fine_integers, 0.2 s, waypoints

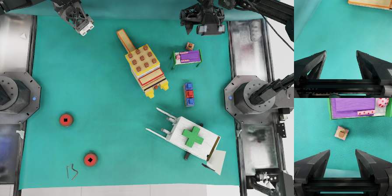R 253 -238 114, -16 0 -99, -7 100 1, 48. L 233 176 197, 15 -17 -97, -78 -62 -1, 56. Camera -145 -12 826, 18 -5 -98, 0 -100 5
25350,-23793,11449,1082,-29744,-60,4804,23326,17577,19735,27372,-13179,3207,5558

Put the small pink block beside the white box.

24693,-24153,9364,1049,-29235,181,4772,23337,17562,19744,27362,-13175,3232,5612
